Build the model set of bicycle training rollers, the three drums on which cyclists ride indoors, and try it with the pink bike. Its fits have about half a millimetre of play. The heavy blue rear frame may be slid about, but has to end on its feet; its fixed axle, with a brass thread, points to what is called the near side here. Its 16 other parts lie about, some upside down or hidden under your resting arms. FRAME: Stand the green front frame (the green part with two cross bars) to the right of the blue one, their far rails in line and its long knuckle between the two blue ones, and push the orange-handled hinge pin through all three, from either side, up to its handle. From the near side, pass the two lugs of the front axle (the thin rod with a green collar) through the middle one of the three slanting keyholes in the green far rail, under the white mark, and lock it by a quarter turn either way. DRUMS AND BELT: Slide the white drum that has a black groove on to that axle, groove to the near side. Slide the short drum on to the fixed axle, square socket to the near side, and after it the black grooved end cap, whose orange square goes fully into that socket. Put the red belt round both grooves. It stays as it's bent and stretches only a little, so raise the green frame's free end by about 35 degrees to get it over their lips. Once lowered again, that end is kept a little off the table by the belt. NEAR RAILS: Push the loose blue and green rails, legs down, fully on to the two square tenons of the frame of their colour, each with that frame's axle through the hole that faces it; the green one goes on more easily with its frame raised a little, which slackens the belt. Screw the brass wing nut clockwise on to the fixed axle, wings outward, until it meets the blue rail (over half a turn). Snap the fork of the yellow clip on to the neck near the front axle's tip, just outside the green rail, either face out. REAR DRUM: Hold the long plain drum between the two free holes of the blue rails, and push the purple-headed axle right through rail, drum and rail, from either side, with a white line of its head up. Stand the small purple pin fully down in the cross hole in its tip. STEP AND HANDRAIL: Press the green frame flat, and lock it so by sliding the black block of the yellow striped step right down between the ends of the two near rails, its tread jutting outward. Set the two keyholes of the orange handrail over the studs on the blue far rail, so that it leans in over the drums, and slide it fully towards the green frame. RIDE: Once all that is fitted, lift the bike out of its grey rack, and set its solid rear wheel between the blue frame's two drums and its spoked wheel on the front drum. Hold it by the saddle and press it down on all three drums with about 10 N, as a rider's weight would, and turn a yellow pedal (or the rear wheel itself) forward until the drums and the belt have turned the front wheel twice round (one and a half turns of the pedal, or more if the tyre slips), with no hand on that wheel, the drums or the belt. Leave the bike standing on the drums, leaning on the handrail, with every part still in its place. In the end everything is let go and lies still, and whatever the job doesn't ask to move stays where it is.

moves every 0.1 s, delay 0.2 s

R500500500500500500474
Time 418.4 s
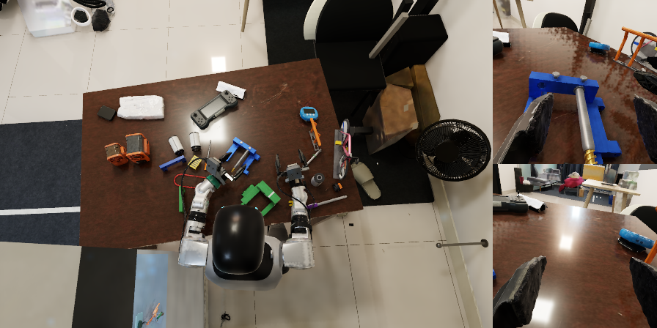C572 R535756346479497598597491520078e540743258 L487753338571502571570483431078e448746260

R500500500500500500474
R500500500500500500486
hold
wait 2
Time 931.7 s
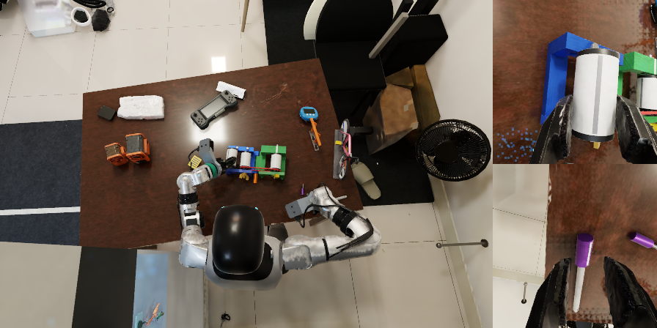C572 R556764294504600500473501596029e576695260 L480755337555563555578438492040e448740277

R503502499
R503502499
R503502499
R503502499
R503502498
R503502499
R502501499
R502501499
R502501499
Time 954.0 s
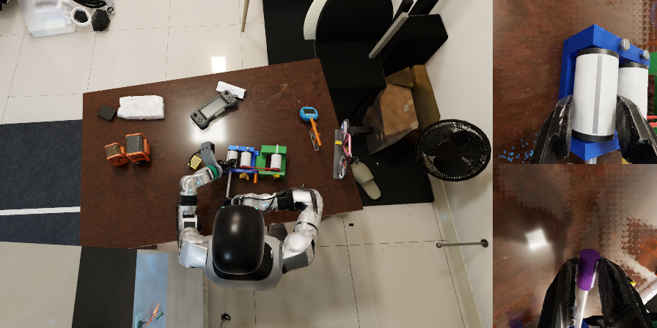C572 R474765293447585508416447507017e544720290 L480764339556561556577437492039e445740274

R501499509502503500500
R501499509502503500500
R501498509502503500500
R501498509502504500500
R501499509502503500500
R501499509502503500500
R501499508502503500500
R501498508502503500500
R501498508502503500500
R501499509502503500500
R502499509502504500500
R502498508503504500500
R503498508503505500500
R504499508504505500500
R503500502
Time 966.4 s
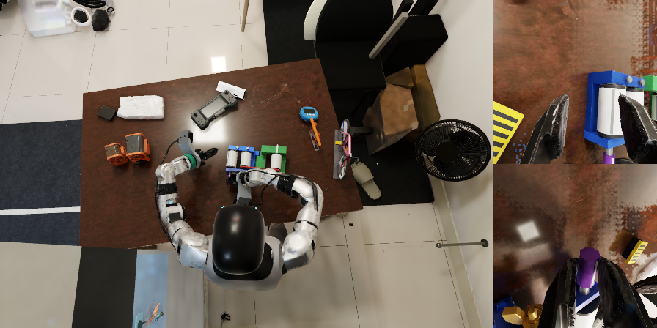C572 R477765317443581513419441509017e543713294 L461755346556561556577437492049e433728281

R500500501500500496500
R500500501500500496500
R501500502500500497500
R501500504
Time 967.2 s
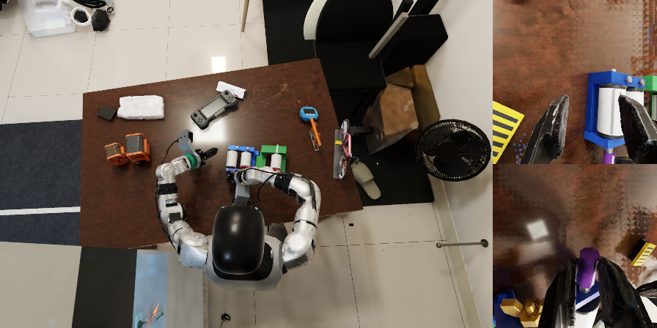C572 R477765319448585513416447510017e541712295 L461755346556561556577437492049e433728281

R501500507
R501500507
R501500505
R501500502
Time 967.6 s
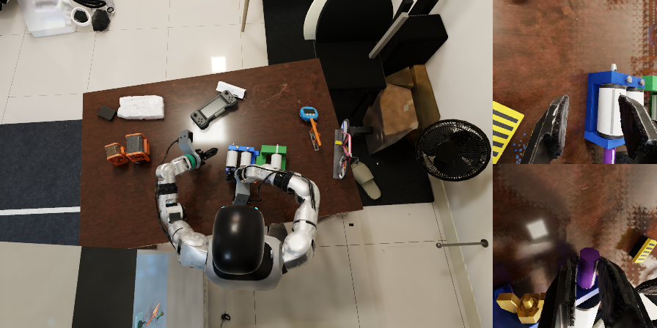C572 R477765320448585512416447510017e540711296 L461755346556561556577437492049e433728281

hold
hold
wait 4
R500500501501500499514
hold
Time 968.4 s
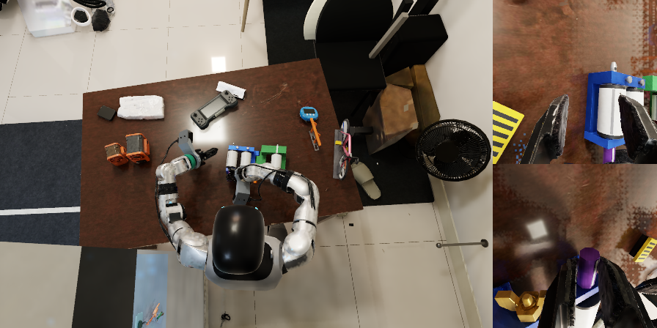C572 R477765321448585512416447509017e539711296 L461755346556561556577437492049e433728281

hold
R502503498499500499492
R503503498499500499491
R501502498499500500495
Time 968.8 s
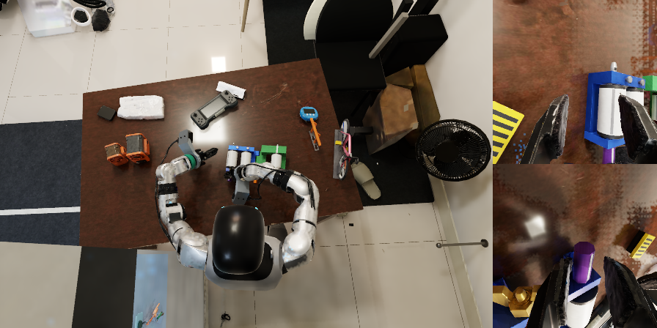C572 R477764322448584514416447509027e539710296 L461755346556561556577437492049e433728281

R500502497
R499502496
R499502496
R499502496
R499502496
R502497493
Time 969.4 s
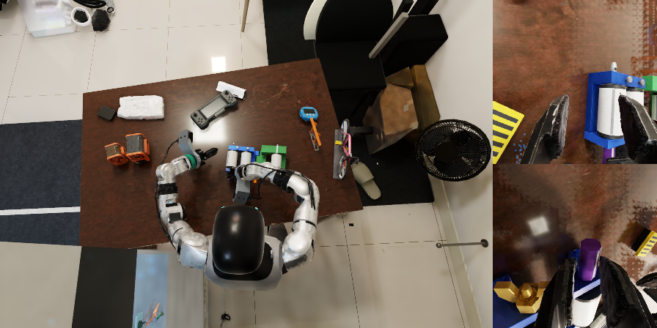C572 R478764323449585515415448510020e540710296 L461755346556561556577437492049e433728281

R505492490498498500500
R511483488
R515477487
R522478485499499500500
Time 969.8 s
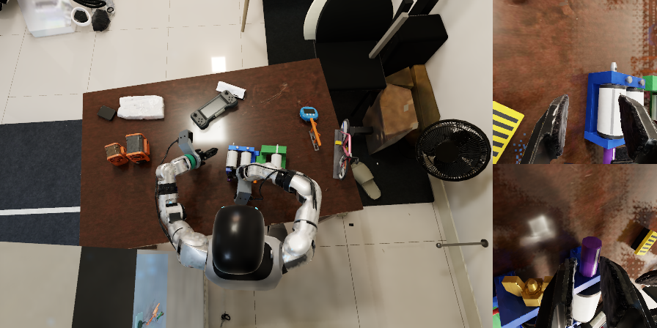C572 R480762322450585514415448510020e542709296 L461755346556561556577437492049e433728281

R526482482500499499500
R525486481500499498500
R525489480501498498500
R528493482502499497500
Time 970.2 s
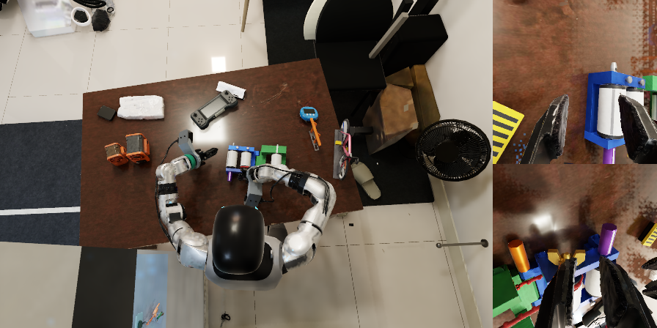C572 R491757318454587515413452512020e552705292 L461755346556561556577437492049e433728281

R525495485502499497500
R525498488504498495500
R530501491505499493500
R524502492504499494500
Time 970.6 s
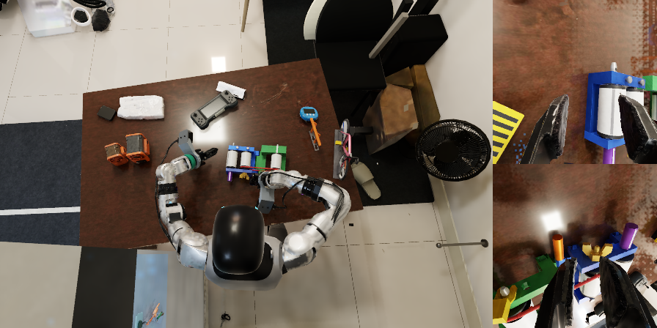C572 R503754313460590518410458512020e562701286 L461755346556561556577437492049e433728281

R524504492504499493500
R529507493505499491500
R523506494503500493500
R523507494504499493500
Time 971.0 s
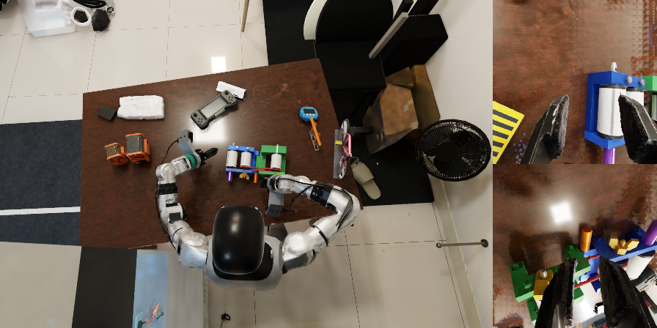C572 R515755312470592524406467511020e567698281 L461755346556561556577437492049e433728281

R529509494505500491500
R538511494506501489500
R536511494506500489500
R537511494506500488500
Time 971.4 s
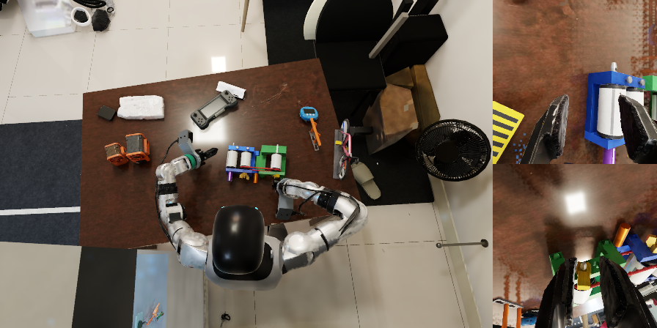C572 R524757311480593530404476511020e570696276 L461755346556561556577437492049e433728281

R536511494506500489500
R523508495504499493500
R519507495504499494500
R518507495503499494500
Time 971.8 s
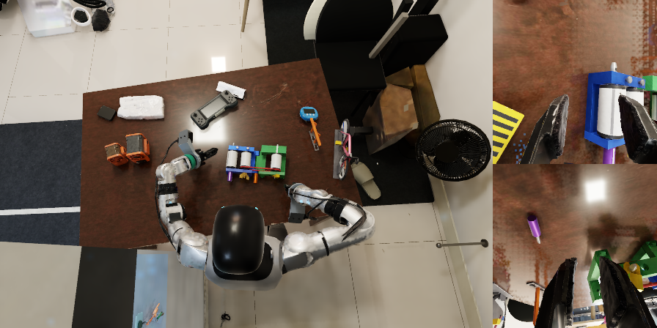C572 R538760310495593537401489513020e573694269 L461755346556561556577437492049e433728281

R521508494503500494500
R515507495502499495500
R512507495501499496500
R510506495500499497500
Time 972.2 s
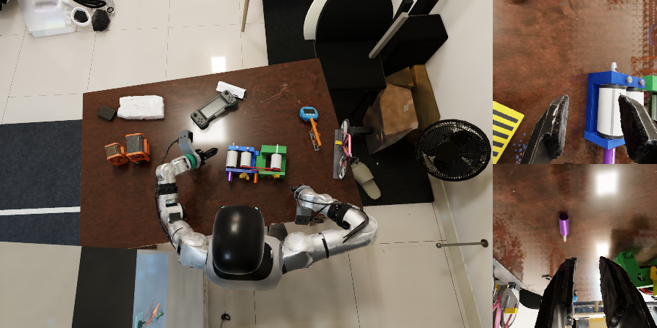C572 R546761309502591542401496513020e574693266 L461755346556561556577437492049e433728281

R510507495500499497500
R509507495
R506506495500500498500
R504506495
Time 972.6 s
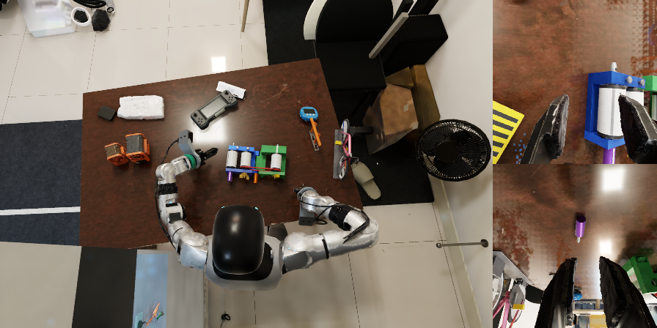C572 R549762309506589544401500513020e574693265 L461755346556561556577437492049e433728281

R501508495
R500509495
R500510495
R500508495
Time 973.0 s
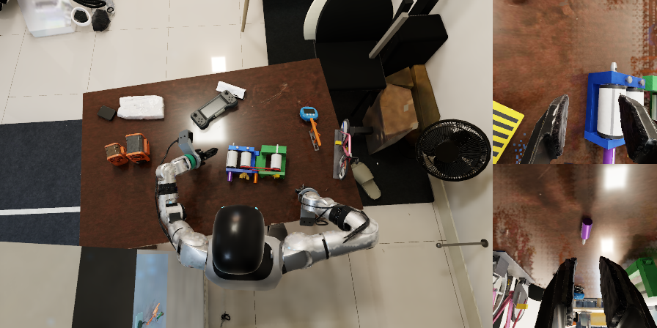C572 R550763309507589545401501513020e574693265 L461755346556561556577437492049e433728281

R499507495
R499505495
R499505495
R499505495
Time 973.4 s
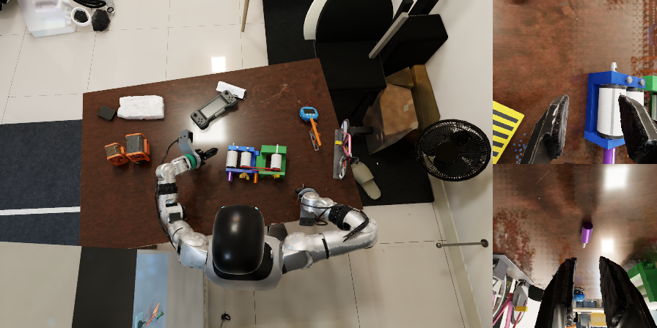C572 R550764309507589546401501513020e574694265 L461755346556561556577437492049e433728281

R500505494
R500504494
R499504495
R500504495
R499504495
R499504495
R499504495
R499504495
R499504495
R499504495
R499504495
R499504495
R499504495
R499503497
R499501498
R499501498
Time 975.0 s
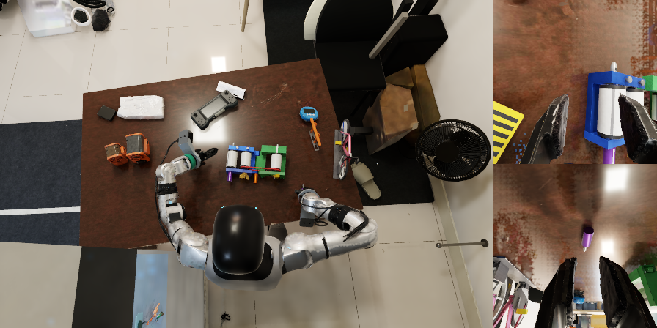C572 R551765308508589545401502513020e574695265 L461755346556561556577437492049e433728281

hold
R501507499
R501511499
R502513501
R502509501
R502508501
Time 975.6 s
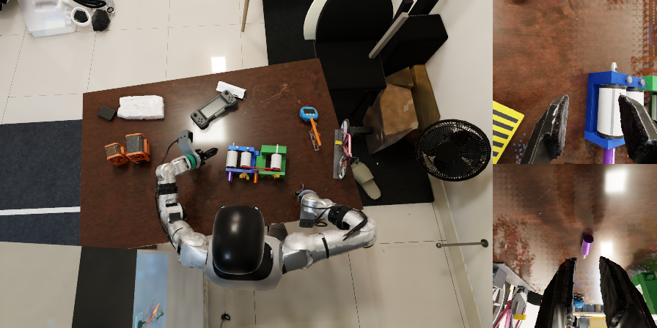C572 R551768308507590544401502513020e574696266 L461755346556561556577437492049e433728281

R501508501
R500509501
R500506500
R501505500
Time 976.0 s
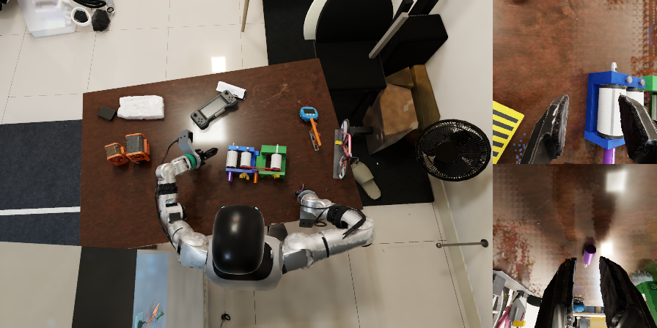C572 R551771308507590544401502513020e574698267 L461755346556561556577437492049e433728281

R500505500
R500504500
R500502500
hold
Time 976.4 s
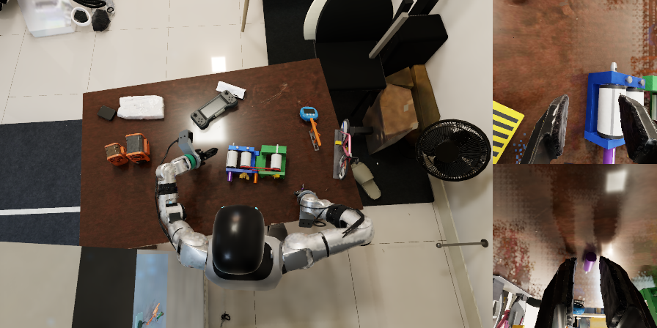C572 R551773308507589544401502513020e574699267 L461755346556561556577437492049e433728281

hold
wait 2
R500501500500499500480
R500500500500499500480
R500500500500499500492
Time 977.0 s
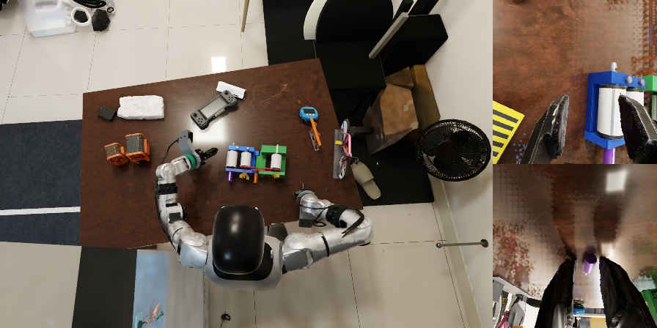C572 R551773308507589544401502513009e574699267 L461755346556561556577437492049e433728281

R500500499499500500492
R501500499499500500492
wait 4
R500489500500501501492
R499478501
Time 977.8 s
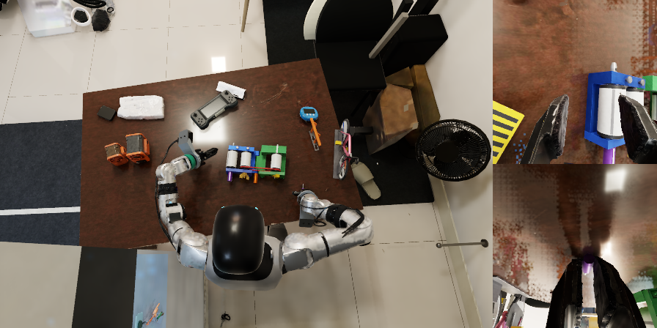C572 R551773309507589544401501512009e574699267 L461755346556561556577437492049e433728281

R492473505499505508492
R486474510497508514492
R485478511496510518492
R485481512496511519492
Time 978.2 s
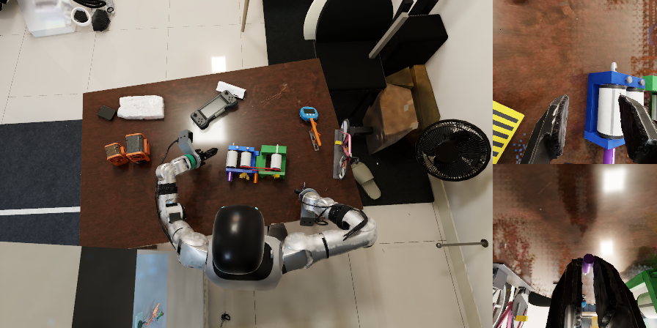C572 R550765310503590543401496517009e574695266 L461755346556561556577437492049e433728281

R486482513496511519492
R486481515496512519492
R486480515497512519492
R486480515497512519492
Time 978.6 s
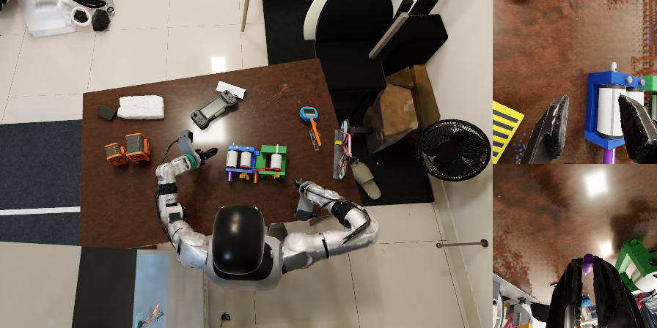C572 R545760313488592538408476529009e574692266 L461755346556561556577437492049e433728281

R485481516497512519492
R484481517497513518492
R481482517497513518492
R480483517497513518492
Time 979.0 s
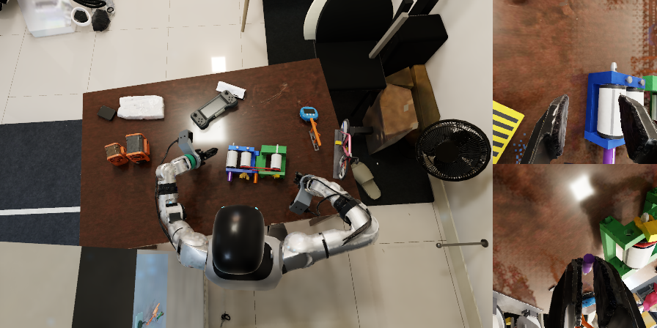C572 R541755317474590536420459544009e574692267 L461755346556561556577437492049e433728281

R480484518497514518492
R479485519497515517492
R477486520497515517492
R476487520496515516492
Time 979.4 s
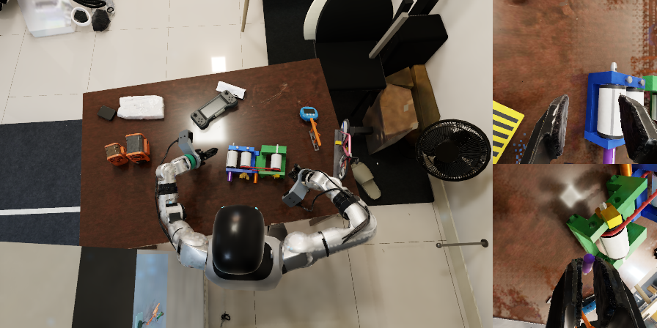C572 R535752321464586536435449556009e573693269 L461755346556561556577437492049e433728281

R476488520496516516492
R476489520496517515492
R474491520496517515492
R473491520496517515492
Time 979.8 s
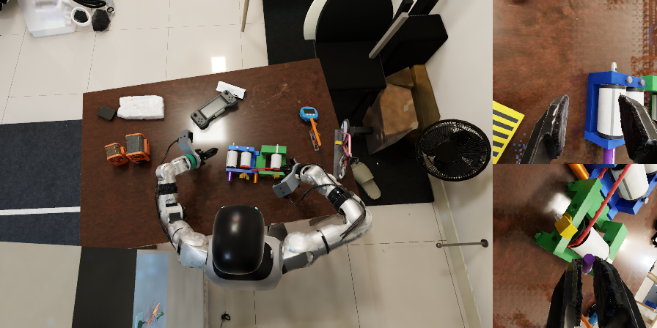C572 R527750326455581538456443569009e571696273 L461755346556561556577437492049e433728281

R471491520496516515492
R472492520496517514492
R472492521495517514492
R473492521495518514492
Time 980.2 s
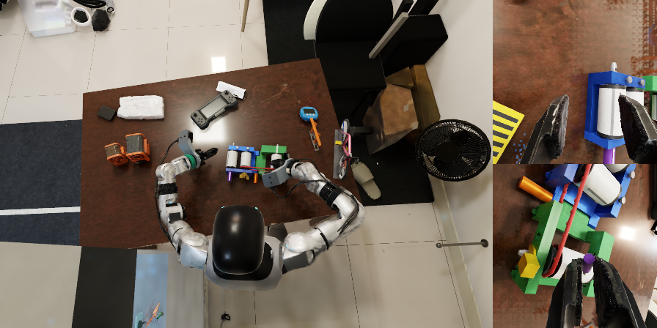C572 R517750332450576542480443580009e568700278 L461755346556561556577437492049e433728281

R473491521496517514492
R474491521496517514492
R474491521496517514492
R474491521495517514492
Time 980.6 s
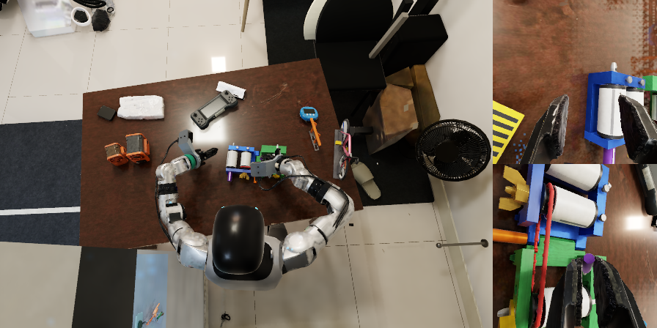C572 R506750338447571547507449586009e562706285 L461755346556561556577437492049e433728281

R474491521495517514492
R474491521495518514492
R474490521496518514492
R475491521495517513492
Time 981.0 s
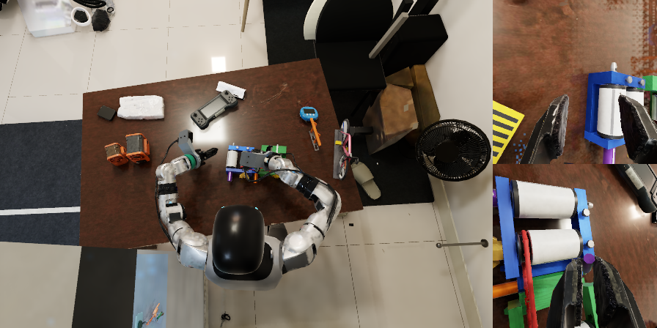C572 R496750344445566552532459585009e554712289 L461755346556561556577437492049e433728281

R475491520495517514492
R475492520495517514492
R476490519496516514492
R479492518496514512492
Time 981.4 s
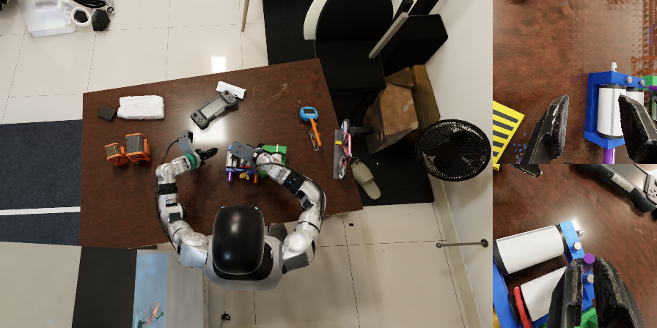C572 R488751349447562557551470580009e545716292 L461755346556561556577437492049e433728281

R483490515497511509492
R485490512498509508492
R485491509499507508492
R486490508500506507492
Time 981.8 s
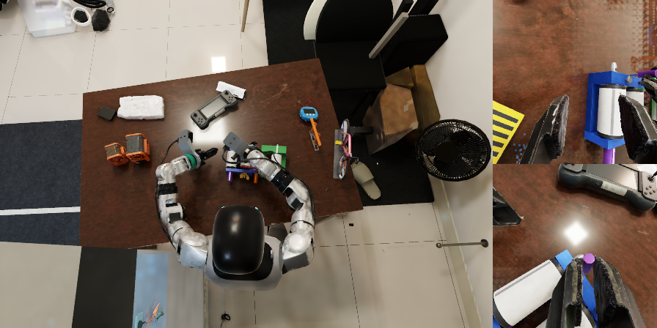C572 R481751353449560562567481572009e536718293 L461755346556561556577437492049e433728281

R487489508500504506492
R490489505501502504492
R492491503501500503492
R493492501502499503492
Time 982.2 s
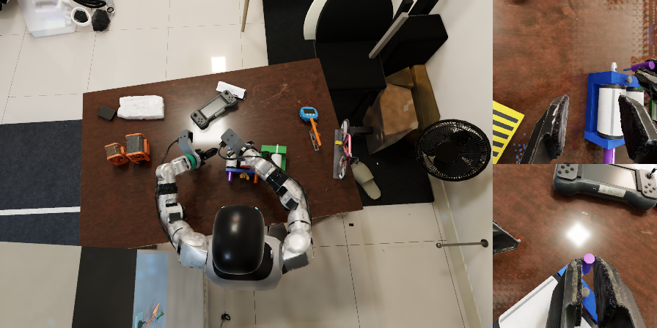C572 R479751356451559565573487567009e532719294 L461755346556561556577437492049e433728281

R493494501502499502492
R493495500502498502492
R494498499
R494498499
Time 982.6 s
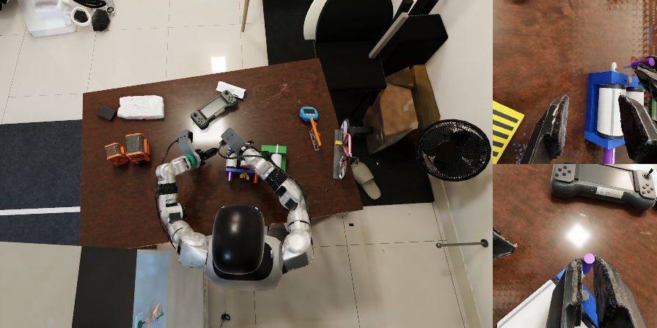C572 R479752356451558566574488566009e531719293 L461755346556561556577437492049e433728281

R494497500
R493495499
R493494499
R493493499
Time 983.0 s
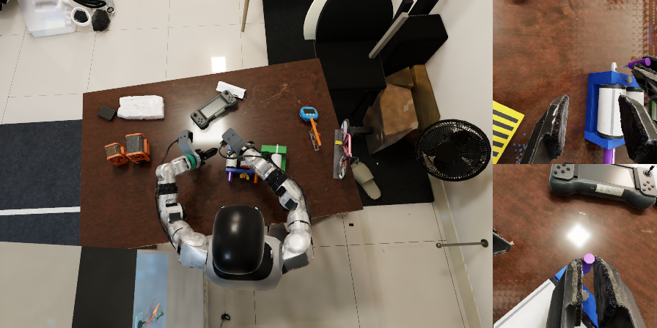C572 R479753357451558566574488566009e531719293 L461755346556561556577437492049e433728281

R493494498
R493493499
R493493499
R492493499
R493493499
R493493499
R493493499
R493493499
R493493499
R493493499
R493493499
R488487498502498502493
R485482497503499503493
R489485498502500502493
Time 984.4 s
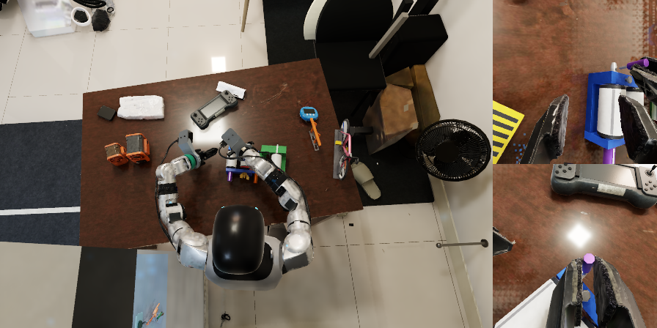C572 R478753356451557565574488566009e531719293 L461755346556561556577437492049e433728281

R493489500
R496494500
R498496500
R500497501
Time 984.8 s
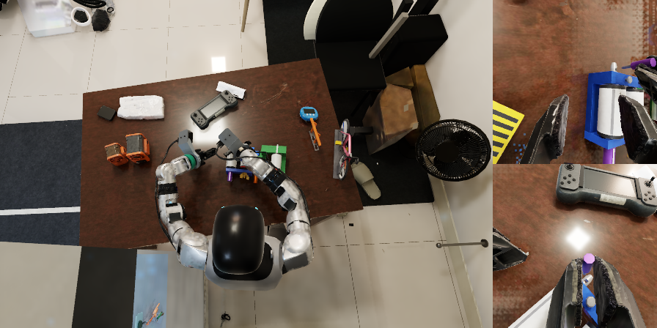C572 R476750356450556566574487566009e530719293 L461755346556561556577437492049e433728281

R501498501
R501500501
R502501500
R502502500
R503502500
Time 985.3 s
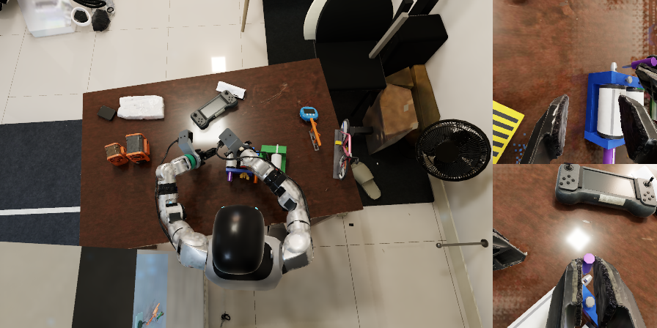C572 R476750356449555566574488566009e530720293 L461755346556561556577437492049e433728281

R502501500
R502501500
hold
hold
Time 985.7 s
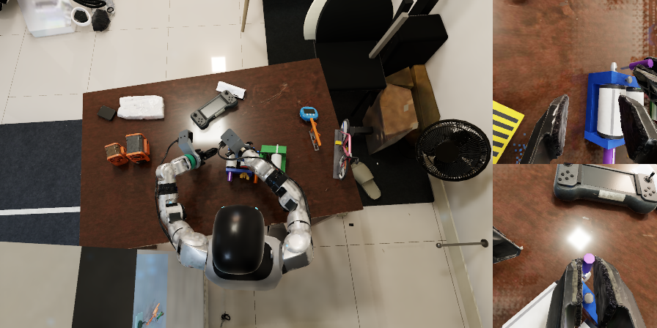C572 R478751356450556566574489566009e531720293 L461755346556561556577437492049e433728281

hold
hold
hold
hold
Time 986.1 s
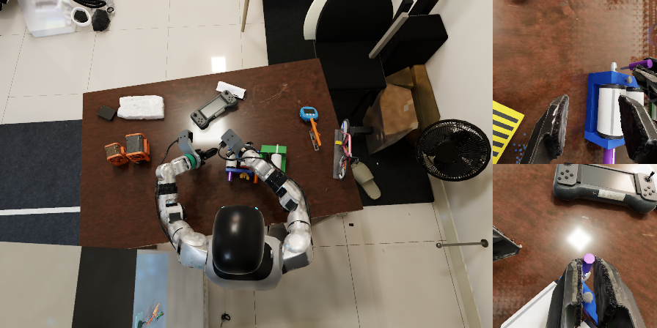C572 R478751356450555566574488566009e531720293 L461755346556561556577437492049e433728281

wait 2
R500501500
R501502500
R501503500
R501504500
R501504501500500501493
R501505500
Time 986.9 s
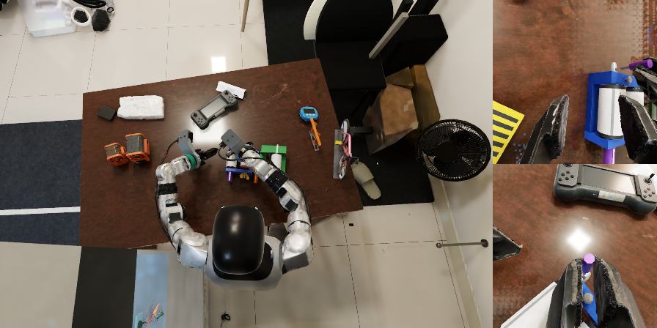C572 R478751356449555566574488566009e532720293 L461755346556561556577437492049e433728281

R501504500
R501504500
R501503500
R501503500
